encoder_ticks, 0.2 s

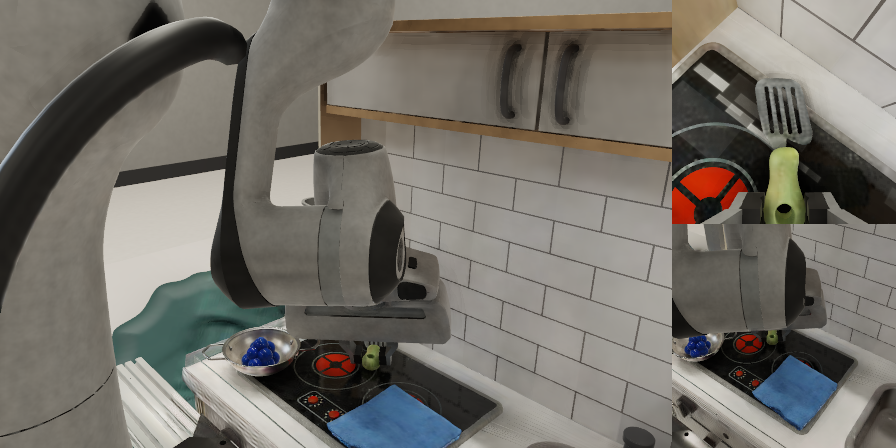R joints 22 40 -14 -149 -27 204 46, 397 93 18, 21 7 -98, 60 -80 7, 23. Camera -49 -335 398, 64 70 -32, 74 -67 0
2303,2506,1885,349,1743,4369,2573,23

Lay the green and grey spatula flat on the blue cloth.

2302,2500,1884,344,1741,4367,2573,17
